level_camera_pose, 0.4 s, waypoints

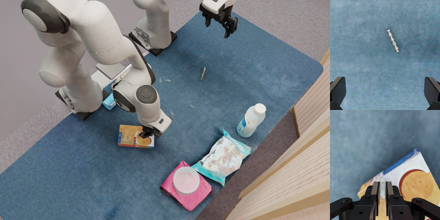R -64 1114 461, 0 100 0, -58 0 -81, 7. L 207 837 786, 2 100 -1, -74 2 67, 85. Camera 1163, 0 89 45, 100 0 0
R484778365500600500442500419007 L552709446502600499426502567085

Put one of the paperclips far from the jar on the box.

R484778365500600500443500418021
